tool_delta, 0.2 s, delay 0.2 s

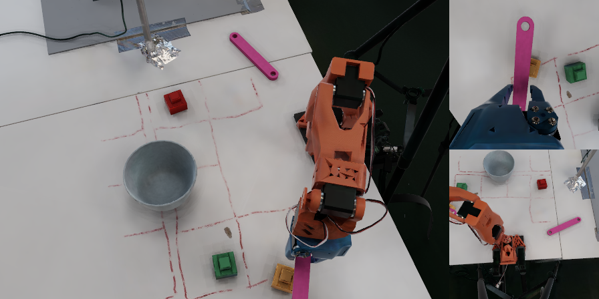R 101 586 138, -5 99 -14, -100 -4 8, 21. Camera 659, 0 89 46, 100 0 0

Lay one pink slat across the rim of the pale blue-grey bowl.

R490554490496501530479
